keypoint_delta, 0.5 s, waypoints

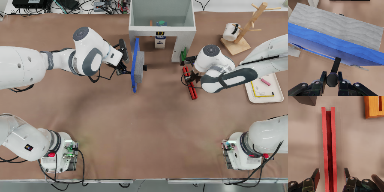R 302 982 464, 2 100 2, 98 -2 21, 49. L -116 832 470, 36 93 9, 24 0 -97, 23. Camera 1043, -1 94 35, 100 1 0

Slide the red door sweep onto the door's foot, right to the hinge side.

R498540502491498493500501497 L500500500494500522505500478
